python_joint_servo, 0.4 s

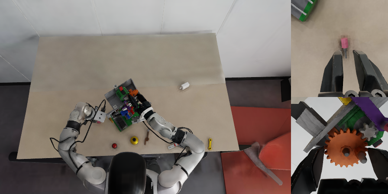R joints -70 -54 59 -18 -59 12 21, 377 19 255, 78 62 -4, -43 58 69, 57. L joints -74 64 -75 33 -10 -11 -76, 308 231 48, -4 -18 -98, -96 26 0, 15. Camera 26 -43 1092, 38 1 -92, 4 -100 1
right.servo_j([-1.225, -0.948, 1.026, -0.318, -1.035, 0.209, 0.359])
right.gripper.move(0.057)
left.servo_j([-1.287, 1.122, -1.303, 0.569, -0.173, -0.195, -1.329])
left.gripper.move(0.015)

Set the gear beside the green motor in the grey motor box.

right.servo_j([-1.223, -0.954, 1.023, -0.327, -1.035, 0.215, 0.369])
right.gripper.move(0.070)
left.gripper.move(0.016)
